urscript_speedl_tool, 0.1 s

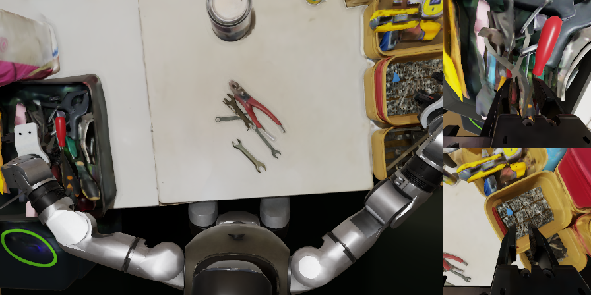R 397 701 52, 18 86 48, 94 0 -35, 17. L -490 762 -82, -23 96 16, 96 20 18, 32. Camera 874, -6 99 -9, 100 6 0

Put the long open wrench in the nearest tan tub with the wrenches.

speedl(in_tool([0.000, 0.000, 0.000, 0.00, 0.00, 0.00]), a=5) # right
rq_move(200) # right
speedl(in_tool([0.003, 0.006, 0.002, 0.00, 0.00, 0.00]), a=5) # left
rq_move(155) # left
